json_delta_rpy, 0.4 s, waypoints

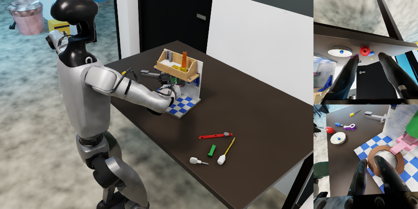R 322 -8 60, 21 74 -63, 97 -25 3, 17. L 149 233 52, 58 29 -76, -40 91 5, 45. Camera -293 -829 783, 47 65 -60, 81 -58 0

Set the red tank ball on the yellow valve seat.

{"right": {"position": {"x": -14.9, "y": -13.9, "z": -2.0}, "rotation": {"roll": -0.5, "pitch": 1.0, "yaw": 2.8}, "grip": 0.00}, "left": {"position": {"x": -0.5, "y": -0.9, "z": -0.5}, "rotation": {"roll": -0.1, "pitch": -0.1, "yaw": 0.0}, "grip": 0.63}}
